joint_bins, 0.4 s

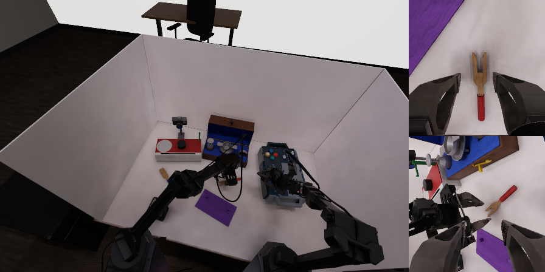R joints -20 0 48 -105 -51 133, 356 -246 183, 49 63 -60, -24 -56 -79, 41. L joints -45 55 -35 2 76 -152, 382 -82 43, -7 10 -99, 96 29 -3, 46. Camera -66 26 987, 63 3 -78, 9 -100 3

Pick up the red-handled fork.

128 128 128 128 128 128 155 127 133 125 129 125 120 166
